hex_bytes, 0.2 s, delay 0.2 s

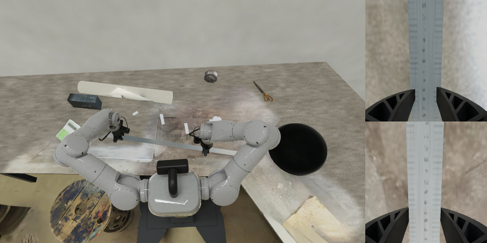R 127 1217 429, 0 100 -1, 16 1 99, 31. L -421 1218 515, 0 100 0, -14 0 -99, 31. Camera 1257, -2 89 46, 100 2 0

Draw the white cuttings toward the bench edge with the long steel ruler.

862A517FA7DD8097C9FFF7A361E80181A7FA7C7FFF
